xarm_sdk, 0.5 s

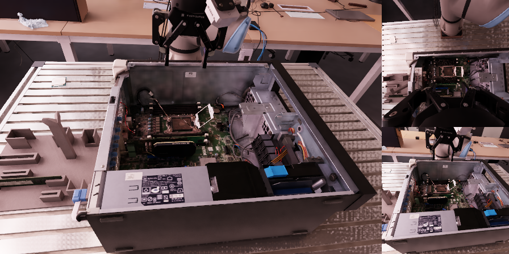R 337 -35 234, -2 -5 -100, 4 100 -5, 76. Camera 770 -91 483, -69 13 -72, 11 99 7
arm.set_servo_cartesian([337.3, -34.9, 233.9, -177.3, -1.2, 177.8])
arm.set_gripper_position(742)

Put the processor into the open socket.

arm.set_servo_cartesian([244.2, -176.7, 224.9, -178.2, -0.4, 148.6])
arm.set_gripper_position(586)
